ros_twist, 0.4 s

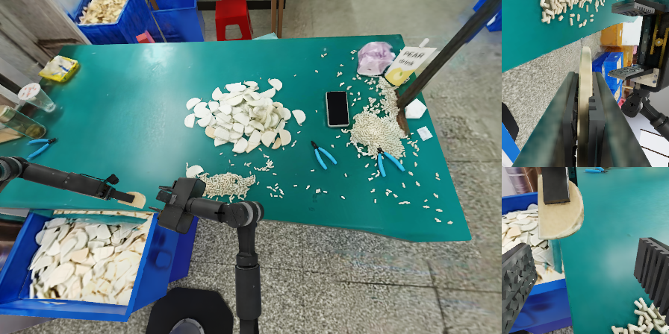R 616 -108 121, 18 91 -37, 98 -20 -2, 58. L 611 -13 123, -12 -87 -48, -10 -47 87, 5. Camera 489 -444 686, 39 11 -91, 8 -99 -8

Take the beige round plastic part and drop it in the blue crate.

right_twist: {linear: {x: 0.064, y: -0.099, z: -0.036}, angular: {x: -0.39, y: 0.25, z: -0.79}}
right_gripper: {position: 0.068}
left_twist: {linear: {x: -0.128, y: 0.223, z: -0.039}, angular: {x: 0.60, y: -0.06, z: 0.04}}
left_gripper: {position: 0.000}
